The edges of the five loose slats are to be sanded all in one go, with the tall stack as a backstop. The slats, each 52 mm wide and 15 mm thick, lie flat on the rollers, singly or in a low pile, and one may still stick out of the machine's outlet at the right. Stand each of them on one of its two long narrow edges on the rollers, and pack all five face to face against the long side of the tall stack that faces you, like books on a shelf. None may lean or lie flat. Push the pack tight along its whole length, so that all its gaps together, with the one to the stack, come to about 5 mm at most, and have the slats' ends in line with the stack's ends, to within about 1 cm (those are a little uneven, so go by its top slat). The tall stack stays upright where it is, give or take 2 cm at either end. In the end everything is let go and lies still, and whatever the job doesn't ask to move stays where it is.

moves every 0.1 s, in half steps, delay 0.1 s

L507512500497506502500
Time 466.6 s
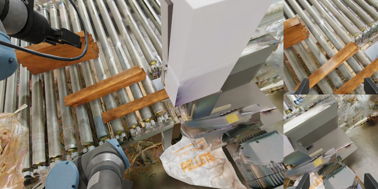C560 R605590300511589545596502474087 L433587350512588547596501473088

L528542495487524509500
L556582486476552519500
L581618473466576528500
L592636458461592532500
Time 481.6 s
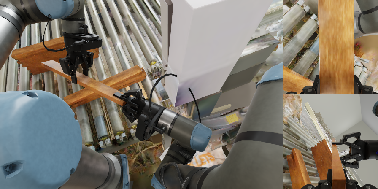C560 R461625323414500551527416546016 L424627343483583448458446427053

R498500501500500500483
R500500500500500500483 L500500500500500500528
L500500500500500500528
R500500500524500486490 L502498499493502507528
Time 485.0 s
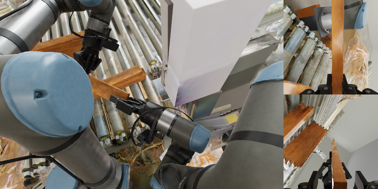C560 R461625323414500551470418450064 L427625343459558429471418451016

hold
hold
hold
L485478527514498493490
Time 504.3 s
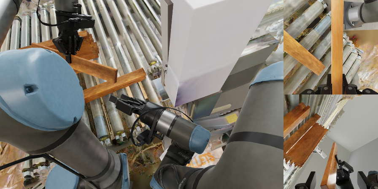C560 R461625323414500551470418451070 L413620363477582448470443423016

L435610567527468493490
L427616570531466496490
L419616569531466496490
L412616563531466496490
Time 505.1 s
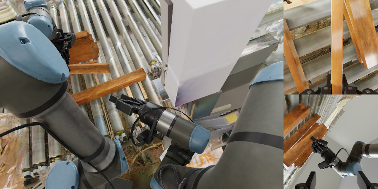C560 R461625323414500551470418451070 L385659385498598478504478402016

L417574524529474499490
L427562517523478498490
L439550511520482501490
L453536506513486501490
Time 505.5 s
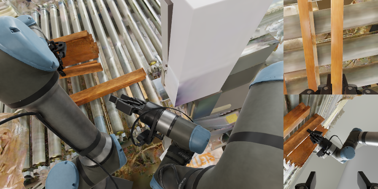C560 R461625323414500551470418451070 L370671389500600495519495402016

L472524502508492502490
L488512501
L497506499
hold
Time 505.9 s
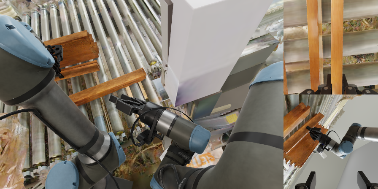C560 R461625323414500551470418451070 L366675390500600500524500403016

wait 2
L499508503
L499512503
L499514503
L499514503
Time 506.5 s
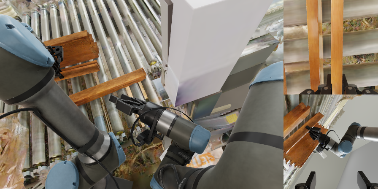C560 R461625323414500551470418451070 L365676390500600500524500403016

L501512502
L501510502
L501504502
L500504500
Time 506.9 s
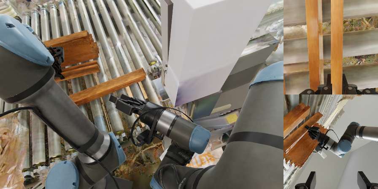C560 R461625323414500551470418451070 L365678390500600500524500403016

L500502500500500500514
L501502502500500500509
L501500502500500500509
L500500500
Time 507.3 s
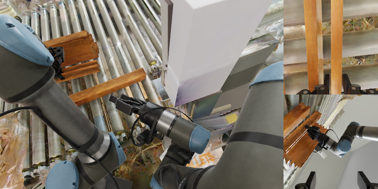C560 R461625323414500551470418451070 L365678390500600500524500403025

L500466500
L500432500
L516412470500496500500
L531420440500494500500
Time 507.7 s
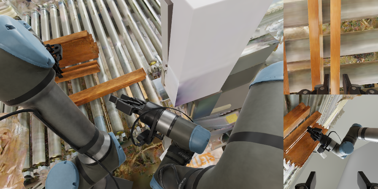C560 R461625323414500551470418451070 L366672390500600500524500403025

L545430413500492500540
L543432412500492500540
L543434412500492500540
L543434412500492500540
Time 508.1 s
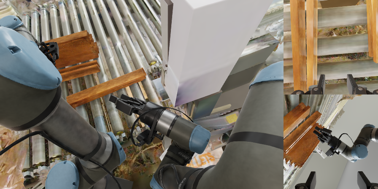C560 R461625323414500551470418451070 L372660377500600500527500404039

L545432410500492500537
L545434410500492500524
L545434410501492502512
L545434410501492502500
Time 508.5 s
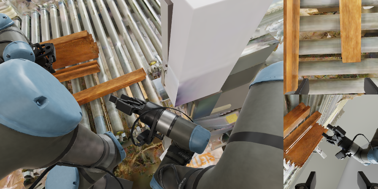C560 R461625323414500551470418451070 L381647359500600500532500405088

L529458443500494500500
L512482475
hold
hold
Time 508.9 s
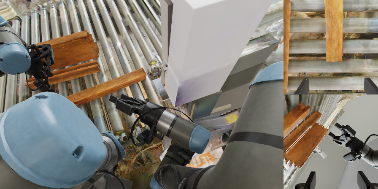C560 R461625323414500551470418451070 L386641350500600500535500406088

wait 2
L515514514
L557554548
L621610584
L681654593
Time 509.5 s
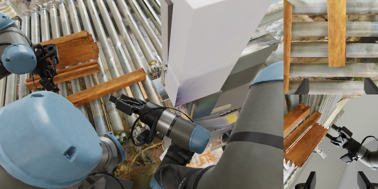C560 R461625323414500551470418451070 L391646355500600500535500406088

L712666574
L704648541
L646602514
L570550500
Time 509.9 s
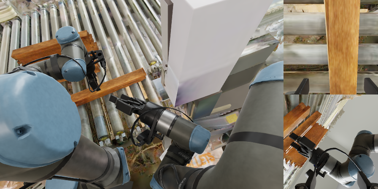C560 R461625323414500551470418451070 L426672367500600500535500406088

L518514497
hold
hold
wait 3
R500500500463500523500 L500502500500502500460
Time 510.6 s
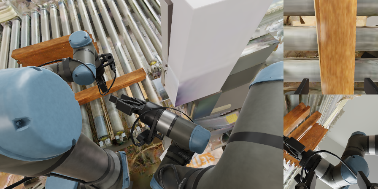C560 R461625323414500551470418451070 L431676367500600500535500406088

R500500500423500546500 L500502500500502500460
R500500500392500565500 L500500500500502500460
R500500500391500564500 L500500500500500500460
R500500500393500564500 L500500500500500500460
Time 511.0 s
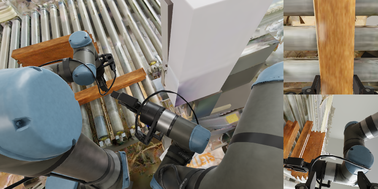C560 R461625323414500551496400494070 L431676367500600500535500406054

R500500500393500564500 L500500500500500500460
R500502500431500541500 L500500500500500500460
R501502502468500517500 L500500500500500500460
hold
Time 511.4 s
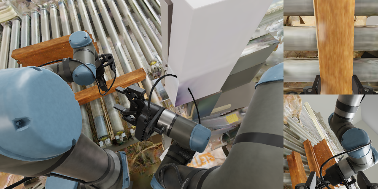C560 R461625323414500551528416547070 L431676367500600500535500406052

hold
L500474500
L500448500
L498428501494512502490
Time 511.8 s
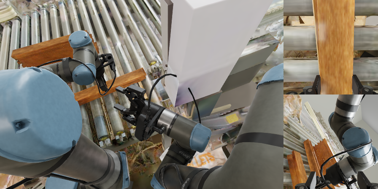C560 R461625323414501551528416547070 L432675367500600499535499406052

L498428501485524503490
L499430498478536503490
L499430496477536502490
L498434490477536502490
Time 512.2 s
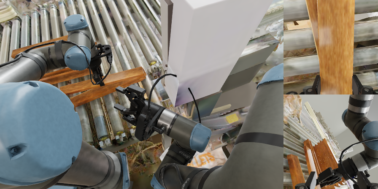C560 R461625323414501551528416547070 L431662366498599490521491403052

L498434490477534502490
L497434485477534502490
L496434483477534502490
L495436479477534502490
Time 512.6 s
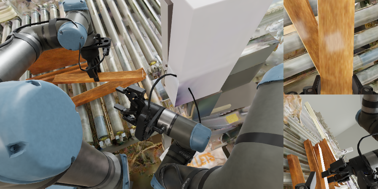C560 R461625323414501551528416547070 L431650364494597476500476403052

L494438477477534502490
L495440475477536502490
L494440470477536502490
L491440448477536502490
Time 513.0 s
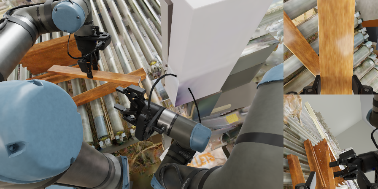C560 R461625323414501551528416547070 L430639359486592464480462410052

L486438424477534502490
L485442418478534503490
L486448424478534503490
L492470457487522502490
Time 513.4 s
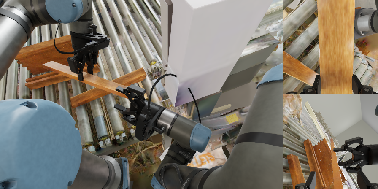C560 R461625323414501551528416547070 L427628347476586455463449422052

L496486481494510499490
hold
hold
hold
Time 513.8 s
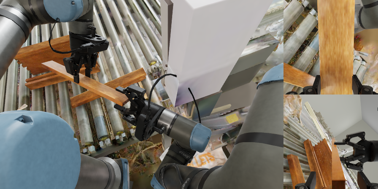C560 R461625323414501551528416547070 L427626343473584453458446427052

hold
R500500500500500500460
R500500500500500500460
R500500500500500500460
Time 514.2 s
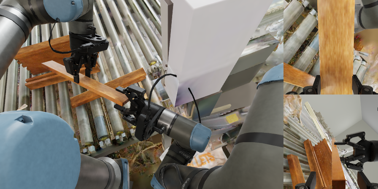C560 R461625323414501551528416547062 L427626343473584453457446427052

R500500500500500500460
R500500500500500500461
R500500500500500500470
R500500500500500500483
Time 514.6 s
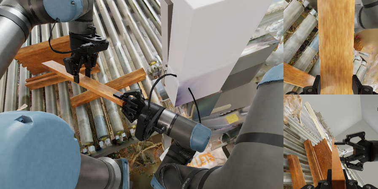C560 R461625323414501551528416547017 L427626343473584453457446427052

R500500500500500500483
R500500500500500500483 L500500500500500500529
L500500500500500500529
R500500500540500477490 L501498502487500509529
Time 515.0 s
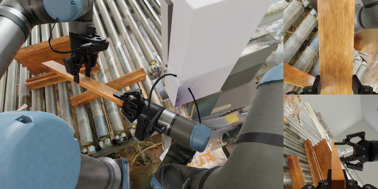C560 R461625323414501551528416547016 L427626343473584453457446427056

R500500500580500454490 L501498502474500515521
R500498500608500438490 L502498503466500521508
R499500498605500437490 L501498502465500519500
R499500498569500459490 L502498503477500513500
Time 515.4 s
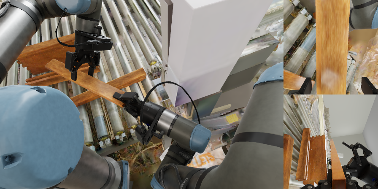C560 R461625323414500551502400503016 L427625343466574442463432437081

R499500498568500461490 L501498504477500513460
R500500500572500457490 L502500503476500514460
R498500501569500459490 L502500503476500514460
R498500501534500482490 L501500502488500508460
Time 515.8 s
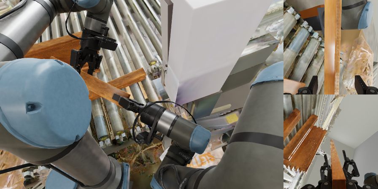C560 R461625323414500551475413458016 L427625343460560431469420448055

L500500500499500503460
L498500501500500500463
L500502500500500500478
L500500500500500500485
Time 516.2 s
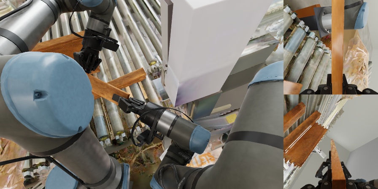C560 R461625323414500551471418451016 L427625343459558429471418450016

L500500500500500500485
L500500500500500500485
hold
R500500500499500498540
R500500500499500498540
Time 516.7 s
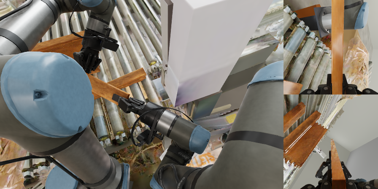C560 R461625323414500551471418451016 L427625343459558430471418450016

R500500500500500500540
R502500499500500500540
R500500500500500500531
R499500498500500500518
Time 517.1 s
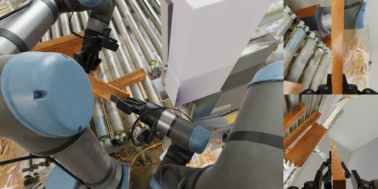C560 R461625323414500551471418451058 L427625343459558429471418450016

R500498500500500500506
hold
hold
hold
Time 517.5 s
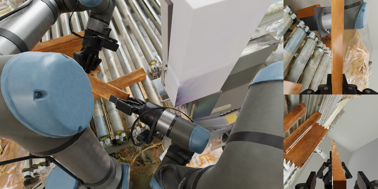C560 R461625323414500551470418451070 L427625343459558429471418450016

L488478528514498493490
L474456557529494485490
L448434580541490479490
L434430577541488479490
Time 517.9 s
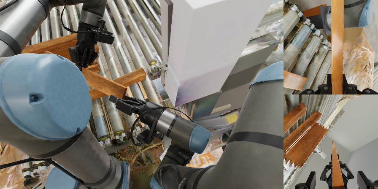C560 R461625323414500551470418451070 L424620349464567435467426441016

L450452547525492487490
L478478520511496495490
hold
hold
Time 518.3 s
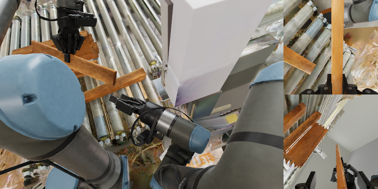C560 R461625323414500551470418451070 L417613357472578444465437430016

L499506506
L492520513504494499490
L481544525509488496490
L467566537515480494490
L457586547520476494490
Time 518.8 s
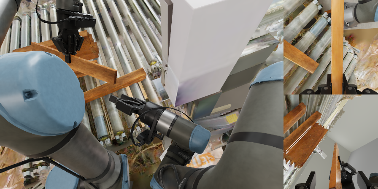C560 R461625323414500551470418451070 L415617360475581446468441426016

L445598555524472496490
L437610556527470496490
L425616557528468495490
L420618553530466494490
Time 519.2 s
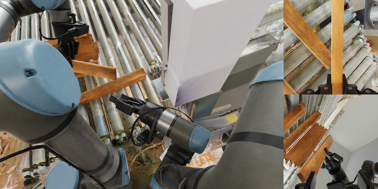C560 R461625323414500551470418451070 L405635369486589456480454414016

L412618549533464494490
L410612543534464496490
L407606535533466499490
L410596528532468500490
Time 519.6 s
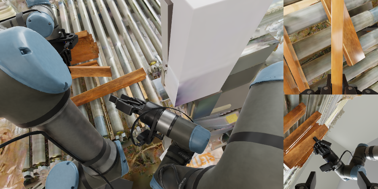C560 R461625323414500551470418451070 L390655378497596474498473404016

L414586520529470499490
L421572513526474499490
L431560506524478500490
L443546503520482501490
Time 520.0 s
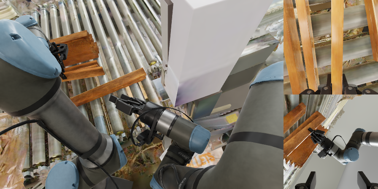C560 R461625323414500551470418451070 L375669382500600491516491402016

L458534500516486501490
L474520501507490500490
L489512498
L497504499
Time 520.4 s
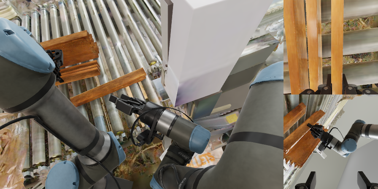C560 R461625323414500551470418451070 L368675382500600500524500403016

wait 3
L498506501
L499512503
L498516504
L499516503
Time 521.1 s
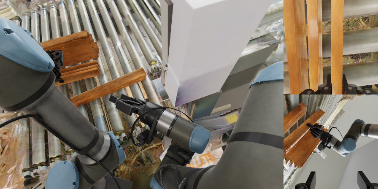C560 R461625323414500551470418451070 L367676382500600500524500403016

L501512502
L500510500
L500506500
L500504500
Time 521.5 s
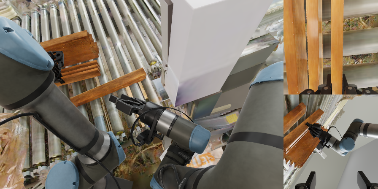C560 R461625323414500551470418451070 L367678382500600500524500403016

L500502500500500500514
L500502500500500500509
L500502500500500500509
hold
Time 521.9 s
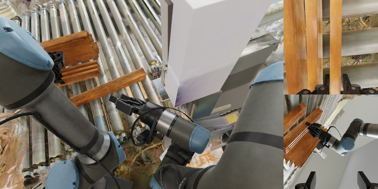C560 R461625323414500551470418451070 L367678382500600500524500403024

L500466500
L500432500
L519406472501496502500
L539410441501492502500
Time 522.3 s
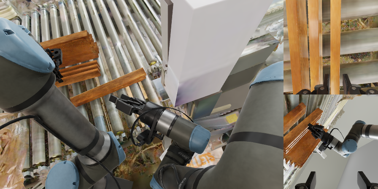C560 R461625323414500551470418451070 L367674382501600499524499403025

L556416412501488502540
L559420410500486500540
L560422407500486500540
L560424407500486500540
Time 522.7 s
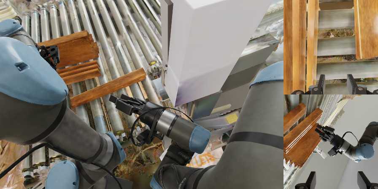C560 R461625323414500551470418451070 L377657368500600500531500405046

L560424407501486502536
L560426407501486502524
L538452442500492500512
L515478473
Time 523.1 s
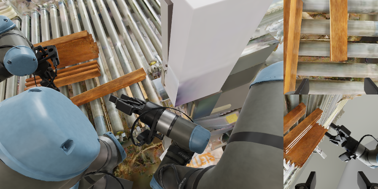C560 R461625323414500551470418451070 L388644352500600500539500408088

hold
hold
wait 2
L514514517
L555554555
